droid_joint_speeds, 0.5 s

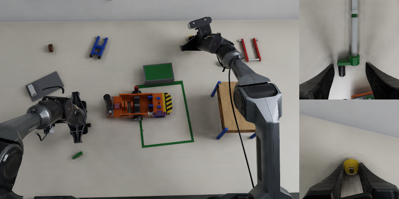R joints 7 149 -114 32 18 -41, 636 -187 16, 67 25 -69, 35 -94 0, 30. L joints -13 105 -43 -7 26 -103, 294 224 24, 18 -6 -98, 98 9 17, 59. Camera 3 3 850, 41 -1 -91, -2 -100 0

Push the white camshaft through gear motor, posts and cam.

[0.00, 0.00, 0.00, 0.00, 0.00, 0.00, 1.00, -0.01, -0.01, 0.00, 0.02, 0.01, -0.02, 1.00]
